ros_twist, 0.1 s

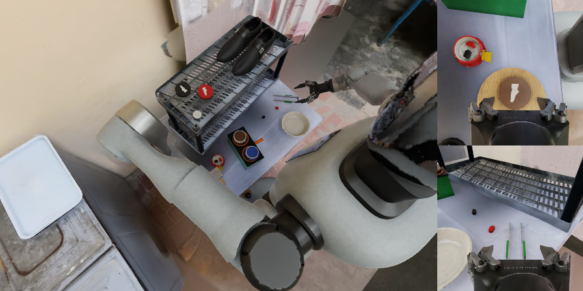R 359 -488 50, 55 60 -58, 74 -68 0, 86. L 233 173 49, -1 -21 -98, -100 2 0, 79. Camera 88 256 1091, 27 -21 -94, -62 -79 0

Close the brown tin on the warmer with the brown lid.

right_twist: {linear: {x: 0.000, y: 0.000, z: 0.000}, angular: {x: 0.00, y: 0.00, z: 0.00}}
right_gripper: {position: 0.086}
left_twist: {linear: {x: -0.003, y: -0.001, z: -0.026}, angular: {x: 0.00, y: 0.00, z: 0.00}}
left_gripper: {position: 0.079}
